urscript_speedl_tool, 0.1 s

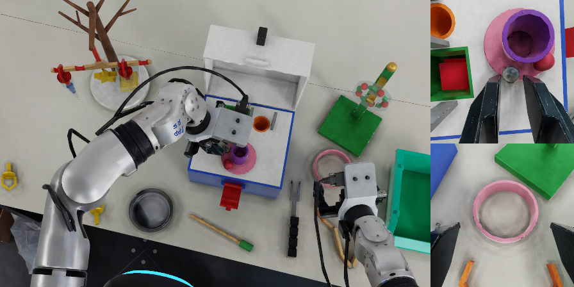R 228 896 220, -9 66 75, 99 1 11, 79. L 12 845 270, 40 91 -13, -30 0 -95, 19. Camera 946, 0 95 31, 100 0 0

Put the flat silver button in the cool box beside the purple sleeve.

speedl(in_tool([-0.008, 0.007, 0.083, 0.00, 0.00, 0.00]), a=5) # right
rq_move(6) # right
speedl(in_tool([0.012, 0.003, -0.069, 0.00, 0.00, 0.00]), a=5) # left
rq_move(195) # left
